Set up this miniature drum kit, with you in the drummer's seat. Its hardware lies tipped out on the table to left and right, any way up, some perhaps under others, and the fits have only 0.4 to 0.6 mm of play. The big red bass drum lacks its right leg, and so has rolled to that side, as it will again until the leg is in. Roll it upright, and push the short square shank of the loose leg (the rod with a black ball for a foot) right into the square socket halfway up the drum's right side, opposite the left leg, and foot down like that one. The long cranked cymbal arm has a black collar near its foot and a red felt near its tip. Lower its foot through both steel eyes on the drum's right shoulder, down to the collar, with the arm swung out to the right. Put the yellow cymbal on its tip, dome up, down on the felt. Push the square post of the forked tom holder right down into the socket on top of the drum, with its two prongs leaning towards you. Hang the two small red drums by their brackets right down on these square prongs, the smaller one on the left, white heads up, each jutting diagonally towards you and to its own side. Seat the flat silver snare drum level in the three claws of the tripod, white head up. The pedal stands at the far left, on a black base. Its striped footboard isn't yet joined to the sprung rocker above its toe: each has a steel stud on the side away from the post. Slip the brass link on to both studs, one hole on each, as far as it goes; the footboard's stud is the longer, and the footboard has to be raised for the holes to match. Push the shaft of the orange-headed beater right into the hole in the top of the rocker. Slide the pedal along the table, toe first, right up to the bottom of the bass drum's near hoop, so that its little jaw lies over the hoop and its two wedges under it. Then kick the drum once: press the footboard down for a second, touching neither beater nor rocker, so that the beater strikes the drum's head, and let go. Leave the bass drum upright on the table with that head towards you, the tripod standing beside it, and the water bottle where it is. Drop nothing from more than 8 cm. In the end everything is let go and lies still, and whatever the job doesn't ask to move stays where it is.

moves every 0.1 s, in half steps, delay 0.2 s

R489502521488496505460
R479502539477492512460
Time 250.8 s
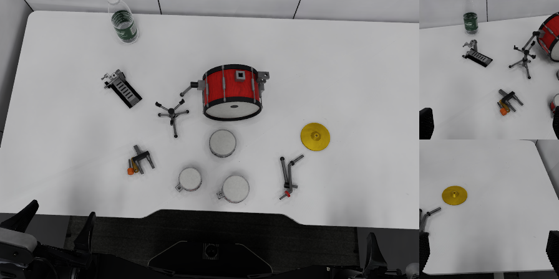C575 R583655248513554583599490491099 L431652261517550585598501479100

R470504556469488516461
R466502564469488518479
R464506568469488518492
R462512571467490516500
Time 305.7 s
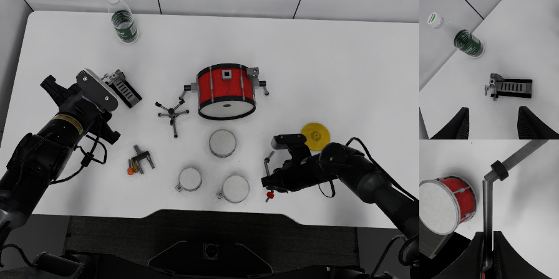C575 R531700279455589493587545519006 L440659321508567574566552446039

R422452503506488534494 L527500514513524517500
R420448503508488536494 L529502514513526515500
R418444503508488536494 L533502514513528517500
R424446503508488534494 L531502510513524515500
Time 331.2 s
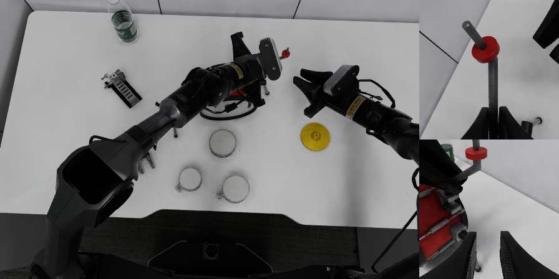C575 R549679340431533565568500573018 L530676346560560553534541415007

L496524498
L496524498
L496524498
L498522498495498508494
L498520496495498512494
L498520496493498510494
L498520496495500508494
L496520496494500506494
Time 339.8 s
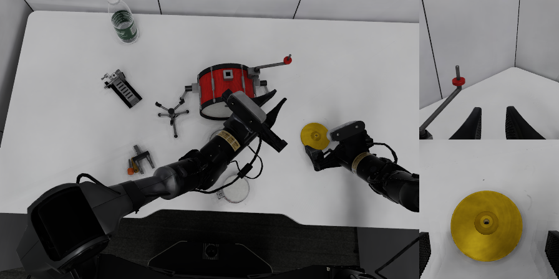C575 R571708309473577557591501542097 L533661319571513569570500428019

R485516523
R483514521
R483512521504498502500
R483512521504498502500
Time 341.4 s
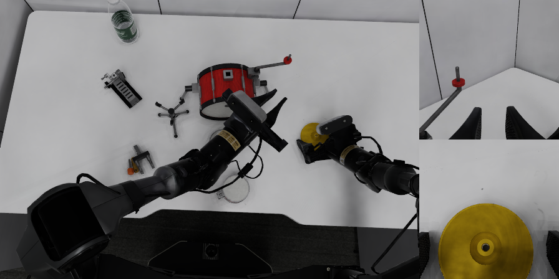C575 R568716315472577558591501542097 L533661320571512569570500428019

R500502500
hold
R502504500
R502504500
R500504500
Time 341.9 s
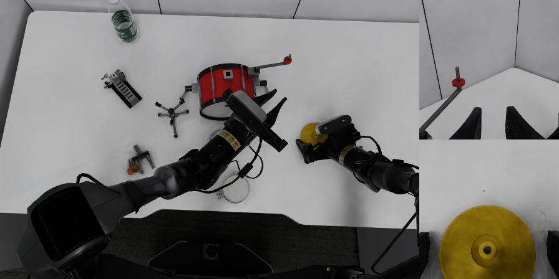C575 R567716315472576558590501543098 L533661320571512569570500428019

R502506500
R502506498
R502506498
R502506496
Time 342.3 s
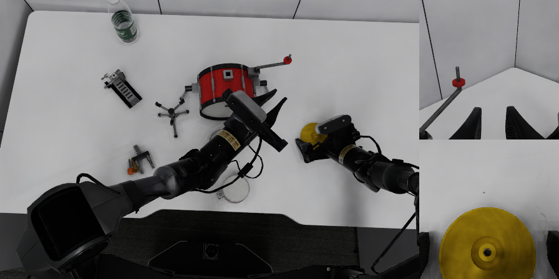C575 R567716315472576559590501543098 L533661320571512569570500428019

R502506496
R502506496
R502506496
R500500500500500500500
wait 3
R500500500500500500460
R500500500500500500460
R502500500500500500460
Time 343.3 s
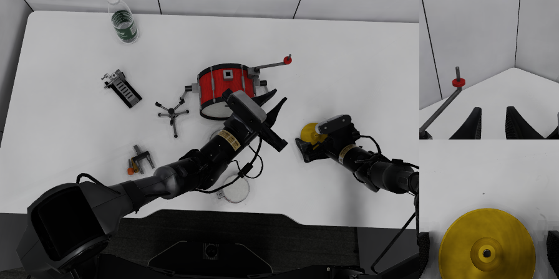C575 R567716315472576559590501543090 L533661320571512569570500428019

R502500500500500500460
R502500500500500500460
R500500500500500500460
hold
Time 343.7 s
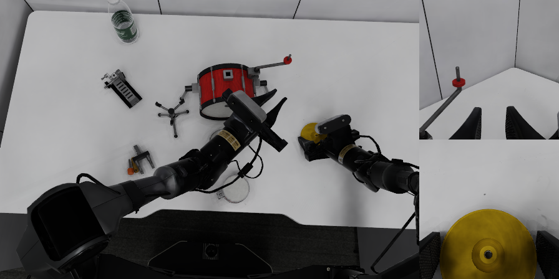C575 R567716316471575559590501543079 L533661320571512569570500428019

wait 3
R504470502502502498490
R506438504504504496490
R515402509509510491490
R519378517517514487490
R522366527523520482490
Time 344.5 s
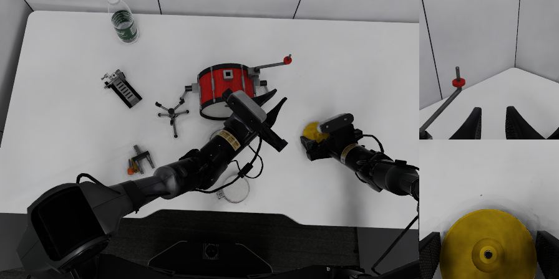C575 R568711315474576559591499541079 L533661320571512569570500428019

R524362533525524480490
R517364549521528485490
R508368564519530491490
R490370569514530499490
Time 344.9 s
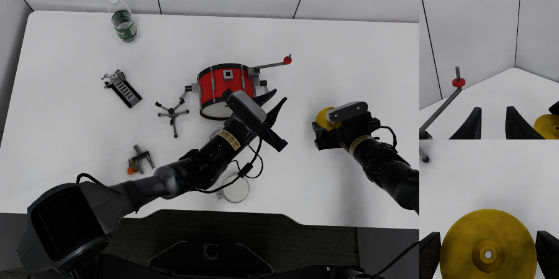C575 R572692320489572569593484532079 L533661320571512569570500428019

R476370568510528505490
R455372551505522510490
R440374538501520516490
R422390529495514518490
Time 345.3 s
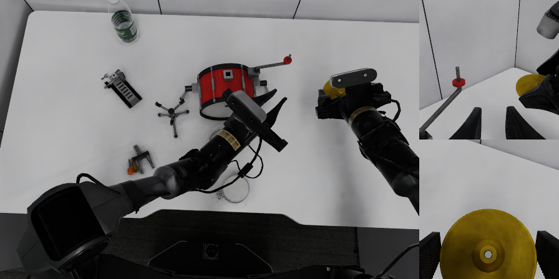C575 R570673331502567574597480516079 L533661320571512569570500428019

R410406528491510523490
R410440528489504521490
R420466527489500517490
R433480524491498515490
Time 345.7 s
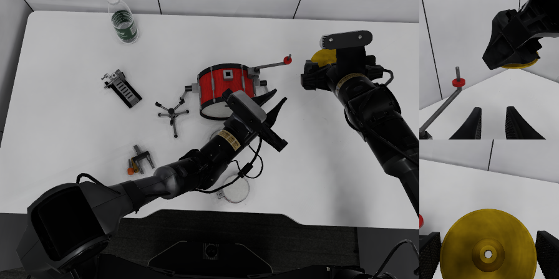C575 R557656338501569572599490508079 L533661320571512569570500428019

R453486517495500510490
R461488515497500508490
R465490514499498508490
R469492514499498508490
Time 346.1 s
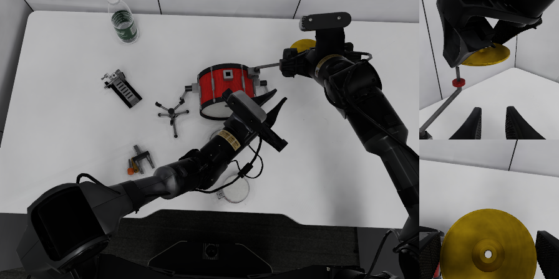C575 R547654342497574567600496509079 L533661320571512569570500428019

R473492512501500508490
R477490510
R482486505502500504490
R486490505
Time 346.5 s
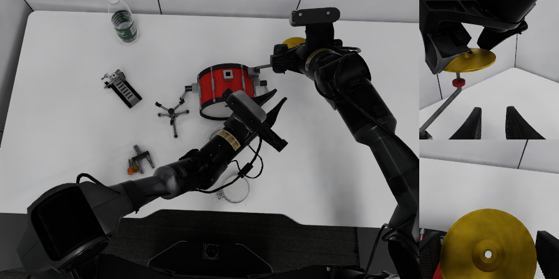C575 R542656344494576565600499510079 L533661320571512569570500428019

R488492505
R488496505502500506490
R490496505504500506490
R492490505504500506490
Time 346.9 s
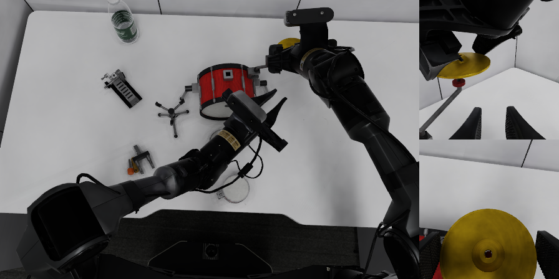C575 R540658344494577564599499510079 L533661320571512569570500428019

R492488505504500506490
R494488502504500504490
R494488502504500504490
R494488504504500504490
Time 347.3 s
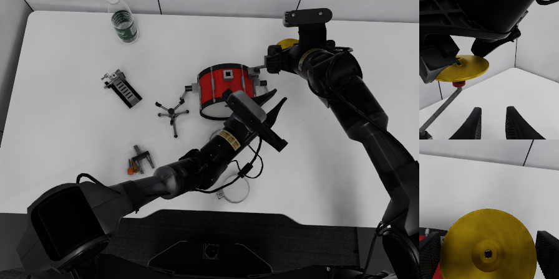C575 R540658345493577564599500510079 L533661320571512569570500428019

R494488504504500504490
R496488502504500504490
R496488502
R496490502
R498492502
R500492500
R500492500
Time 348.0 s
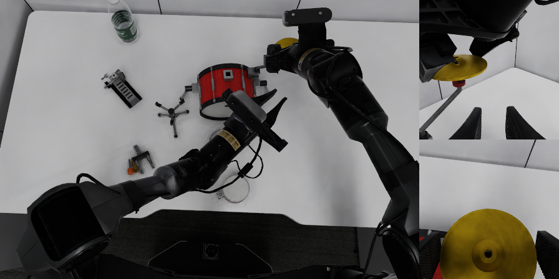C575 R539658345493576565599501510079 L533661320571512569570500428019

R500494500
R500494500
R500494500
R500494500
R500496500
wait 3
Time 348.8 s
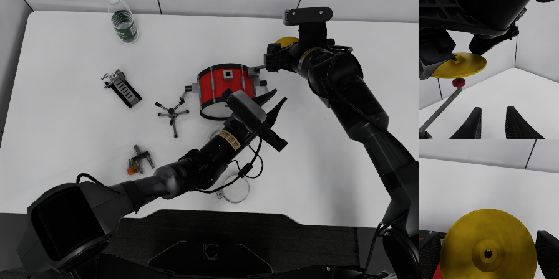C575 R539657345492576565599501510079 L533661320571512569570500428019

R502504498
R502506498498500502490
R502508498
R504512498
R504514498
R504516498
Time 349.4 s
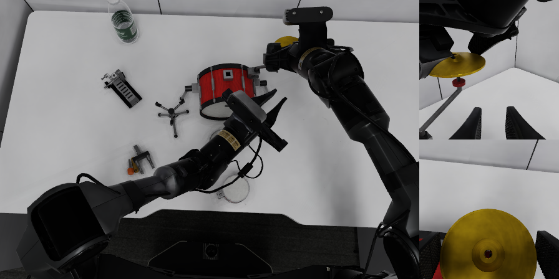C575 R539657345491575565599503510079 L533661320571512569570500428019

R504516498
R504516498
R506514498
R506512498
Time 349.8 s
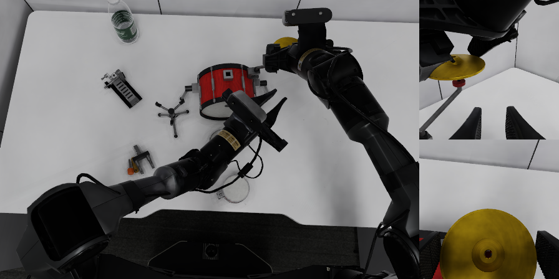C575 R538657345491575565599503510079 L533661320571512569570500428019

R506512498
R506510498
R506510498
R504508500
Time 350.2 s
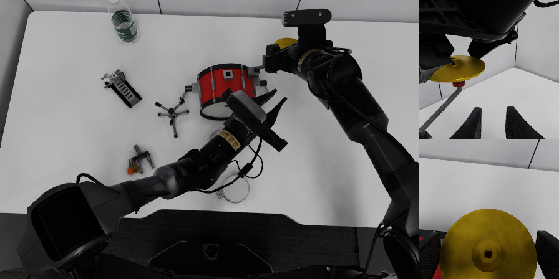C575 R538658345491575565599503511079 L533661320571512569570500429019

R504508500
R504508500
R504508500
R504506500
R504506500
R504506498
R504506498
R502506498
R502506498
R502504498
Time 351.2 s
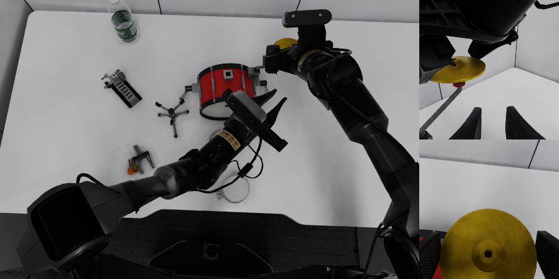C575 R539658345491575565599503511079 L533661320571512569570500429019

R502504498
R502504500
R502504500
R502504498
R502504498
R502504500
R502504500
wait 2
R504500498
R506498498
R506498498
R504500496
R500496498
R498490500
R498488502
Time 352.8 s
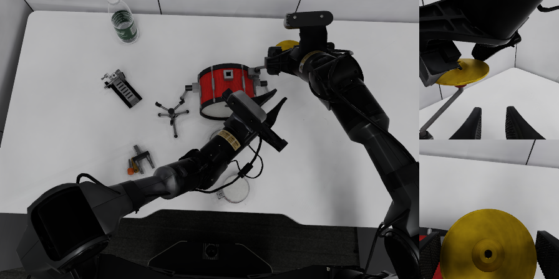C575 R540659344492576564599503510079 L533661320571512569570500429019

R498488502
R498488502
R498490502
R498490502
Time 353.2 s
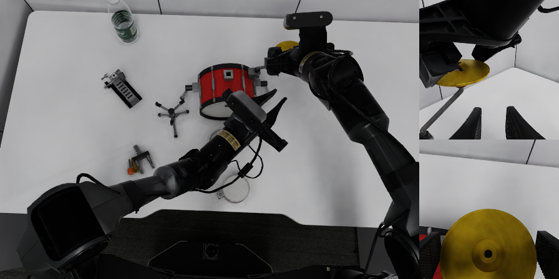C575 R540660344492576564599502510079 L533661320571512569570500429019

R498490502
R498490502
R498490502
R498492502
R498494502
R498494502
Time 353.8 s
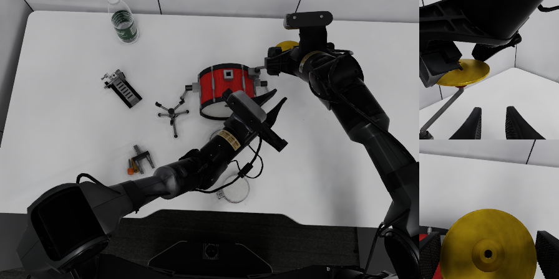C575 R540659344492577564599502510079 L533661320571512569570500429019

R498494502
R500496502
hold
hold
hold
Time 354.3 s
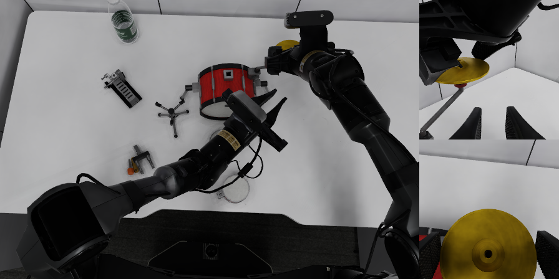C575 R540659344491576564599503510079 L533661320571512569570500429019

R498504498
R496510496504500500490
R496512498
R496516498
R496520498
R496522496
R496522496
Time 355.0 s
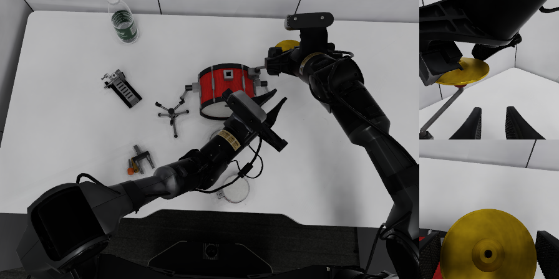C575 R540659344491575566599503510079 L533661320571512569570500429019

R496524498
R496524498
R498524498
R498524496
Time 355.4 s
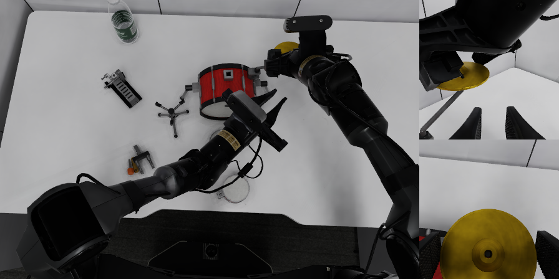C575 R540661344491574566599503510079 L533661320571512569570500429019

R496522496
R496522498
R498520498
R498522496
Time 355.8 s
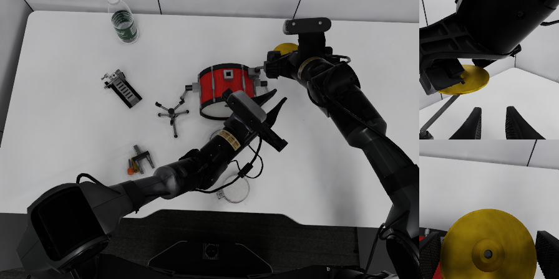C575 R540662344491574567599503510079 L533661320571512569570500429019

R498524496
R498524498
R498522498
R498522498
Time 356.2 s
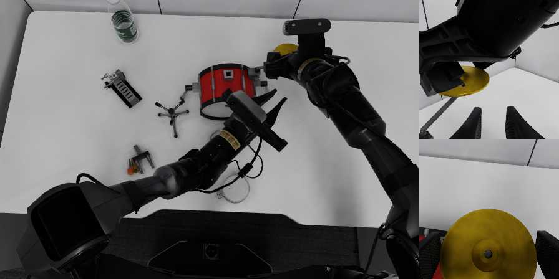C575 R540663344491574567599503510079 L533661320571512569570500429019

R498520496
R498520496
R498520498
R498520498
R498518498
R498514498
R498514496
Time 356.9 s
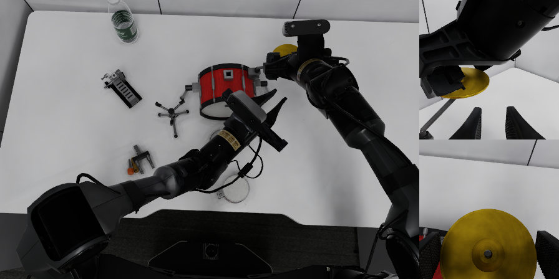C575 R540663344491574567599503510079 L533661320571512569570500429019

R498514496
R500500500500500500490
hold
hold
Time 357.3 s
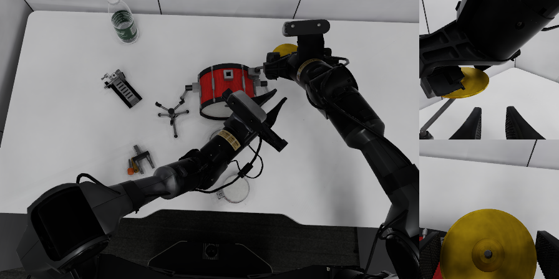C575 R540663344491573567599502510079 L533661320571512569570500429019

hold
R498500500500500500514
R498502500500500500513
R500502500500500500511
R500494500
R500490502
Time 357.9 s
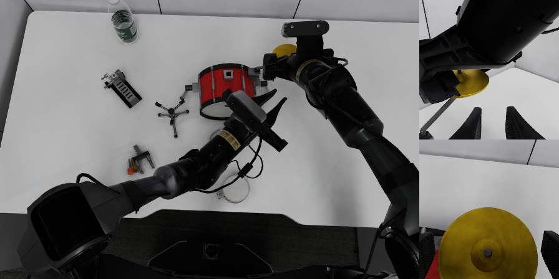C575 R540665344492574566599502510090 L533661320571512569570500429019

R498490502
R503472484 L477516487486502503526
R508456465 L454534477470502506526
R521448449500500500500 L438550466460502509512
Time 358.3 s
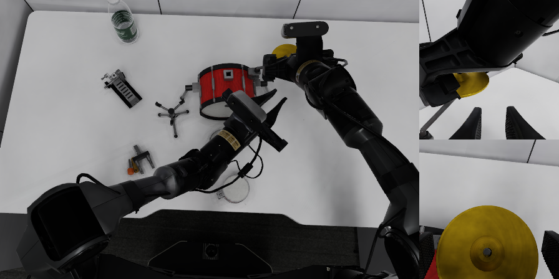C575 R540665344492574566599502510091 L533661319571513569570500428026

R532452440496500498500 L433562462457502511500
R527468450 L448550469466502508500
R535478448494502498500 L452548467468500508500
R546480443492502499500 L448550465469500510500
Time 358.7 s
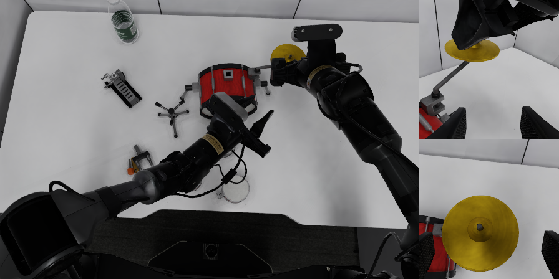C575 R543657337492574567599502510091 L524666315570528566570487430044

R548482443492504499500 L448548465471500510500
R550482437494502500500 L452552469471498510500
R550484431494502500500 L454552473469496510500
R548488433492500501500 L456550477471494510500
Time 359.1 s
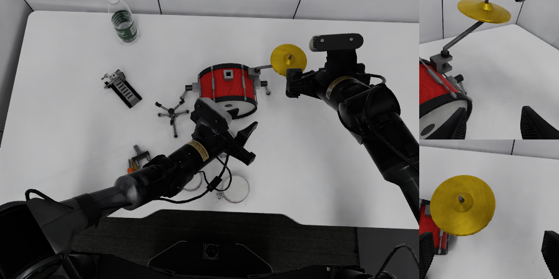C575 R550653329493576565600501509091 L516672310568541561572478434044

R544490429492500501500 L461552480471494512500
R543492425492500501500 L463552484469492512500
R539494425492500501500 L467550486471492512500
R535498422492500501500 L465548488471490512500
